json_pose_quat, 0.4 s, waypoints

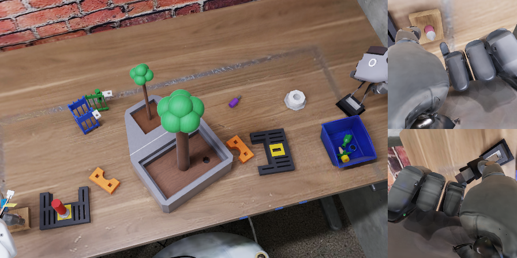R 505 -561 142, 19 -46 -87, -93 -37 -1, 22, tips -55 -149 229, -53 -180 230, -26 -148 133, -5 -150 127, 11 -158 120. L 446 445 65, -18 12 -98, 80 59 -8, 39, tips -76 144 218, -74 192 218, -34 149 119, -15 153 120, 4 157 115. Camera 37 86 1112, 44 -13 -89, -29 -96 0
{"right": {"position": [0.505, -0.561, 0.142], "rotation": [0.141, 0.799, -0.543, 0.215], "gripper": 0.022, "thumb": [-0.055, -0.149, 0.229], "index": [-0.053, -0.180, 0.230], "middle": [-0.026, -0.148, 0.133], "ring": [-0.005, -0.150, 0.127], "little": [0.011, -0.158, 0.120]}, "left": {"position": [0.446, 0.445, 0.065], "rotation": [0.109, -0.450, -0.886, -0.012], "gripper": 0.039, "thumb": [-0.076, 0.144, 0.218], "index": [-0.074, 0.192, 0.218], "middle": [-0.034, 0.149, 0.119], "ring": [-0.015, 0.153, 0.120], "little": [0.004, 0.157, 0.115]}}

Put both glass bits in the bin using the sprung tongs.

{"right": {"position": [0.509, -0.559, 0.125], "rotation": [0.146, 0.795, -0.549, 0.213]}, "left": {"position": [0.454, 0.443, 0.064], "rotation": [0.166, -0.419, -0.891, -0.060], "gripper": 0.040}}
